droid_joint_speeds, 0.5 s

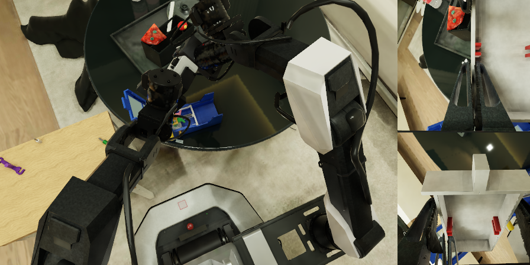R joints 15 134 -114 33 15 66, 517 -152 212, 48 40 -78, -55 -55 -63, 67. L joints -47 146 -119 2 23 33, 495 -83 224, 83 -30 -46, -55 -55 -63, 5. Camera 157 -33 742, 31 -13 -94, -39 -92 0

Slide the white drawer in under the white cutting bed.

[0.00, -0.01, 0.01, 0.00, 0.00, 0.00, 0.46, -0.01, -0.05, 0.08, -0.04, 0.01, 0.00, 0.90]
